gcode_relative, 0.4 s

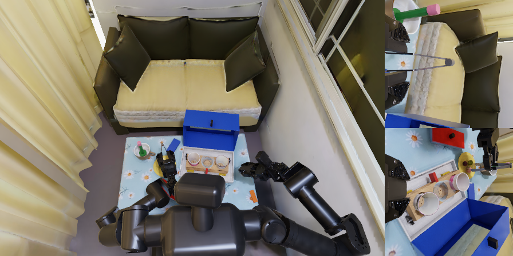R 331 -246 248, 41 59 -70, 82 -57 -1, 0. L 487 174 159, 93 24 -29, 25 -97 0, 30. Camera -143 45 1392, 54 -3 -84, -5 -100 1

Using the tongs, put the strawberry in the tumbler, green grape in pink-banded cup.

T2 G91 G1 X1.3 Y-1.6 Z0.4 A0.0 B0.8 C4.3 S28.5
